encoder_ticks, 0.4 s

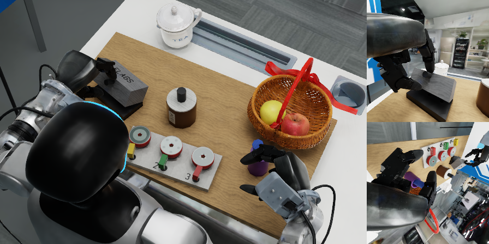R joints -1 -52 0 5 21 -22 31, 248 -163 194, -12 80 -59, 84 40 36, 38, tips 11 62 136, 7 107 128, -39 46 65. L joints -7 41 -3 6 41 -8 13, 343 225 142, 49 -20 -85, -81 25 -53, 33, tips -1 -63 124, 3 -107 125, -41 -44 58. Camera -313 -317 1216, 50 26 -83, 46 -89 0
2033,1455,2051,2105,2291,1800,2402,38,11,62,136,7,107,128,-39,46,65,1973,2512,2016,2113,2519,1961,2192,33,-1,-63,124,3,-107,125,-41,-44,58

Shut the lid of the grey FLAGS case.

2033,1455,2051,2105,2291,1800,2402,44,11,63,136,7,107,128,-39,46,65,2018,2474,2011,2395,2549,1666,2589,38,-1,-63,124,3,-106,125,-41,-44,58
